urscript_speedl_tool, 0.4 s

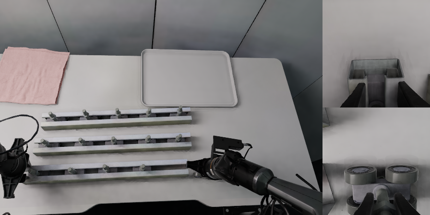R 221 783 149, 4 99 16, 99 -1 -15, 18. L -352 789 133, 0 100 0, -6 0 100, 29. Camera 843, 8 90 42, 100 -9 0

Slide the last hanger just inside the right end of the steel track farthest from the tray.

speedl(in_tool([0.009, -0.017, -0.031, -0.03, -0.01, 0.18]), a=5) # right
rq_move(255) # right
speedl(in_tool([0.000, 0.000, 0.000, 0.00, 0.00, 0.00]), a=5) # left
rq_move(178) # left
